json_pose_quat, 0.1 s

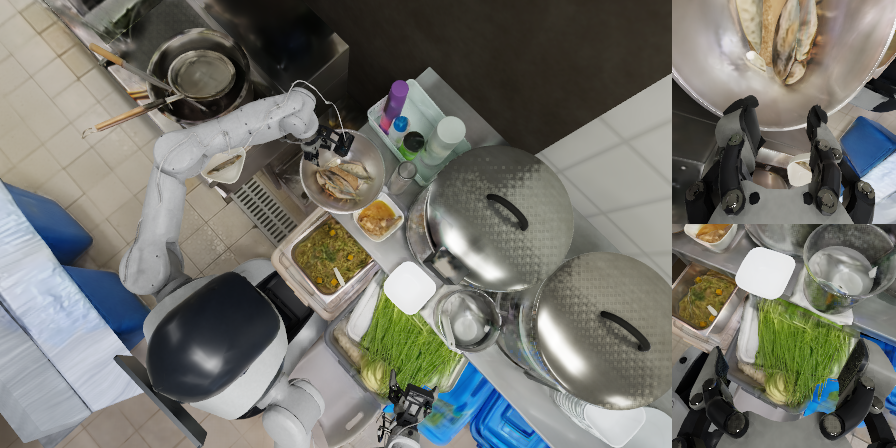R 253 -448 228, 76 33 -57, 39 -92 -1, 120. L 537 213 186, 2 -27 -96, -91 -40 9, 48. Camera 297 -85 1348, 10 9 -99, 70 -72 1
{"right": {"position": [0.253, -0.448, 0.228], "rotation": [0.098, -0.868, -0.173, -0.455], "gripper": 0.120}, "left": {"position": [0.537, 0.213, 0.186], "rotation": [0.109, 0.832, -0.537, 0.084], "gripper": 0.048}}

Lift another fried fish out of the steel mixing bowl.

{"left": {"position": [0.546, 0.170, 0.193], "rotation": [0.112, 0.810, -0.570, 0.080]}}
